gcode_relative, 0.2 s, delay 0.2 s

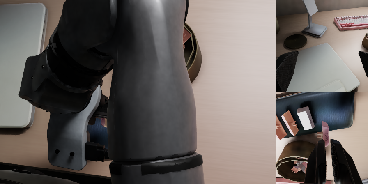R 185 21 70, 13 -1 -99, 4 100 0, 6. L 169 279 190, 90 -36 -26, -36 -93 3, 82. Camera 20 -212 708, 28 27 -92, 17 -96 -23

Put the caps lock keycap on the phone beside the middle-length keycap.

T1 G91 G1 X-2.8 Y1.4 Z-5.8 A-0.3 B0.2 C1.4 S0.0
